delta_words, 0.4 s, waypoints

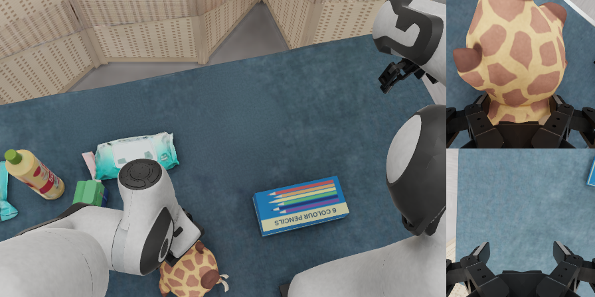R 408 806 511, -1 100 0, -91 -1 -42, 85. L -118 940 152, 4 98 -21, -66 -13 -74, 73. Camera 1012, 0 92 39, 100 0 0

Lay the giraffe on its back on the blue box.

L right 117 up 75 away 46 ccw 29 close 40
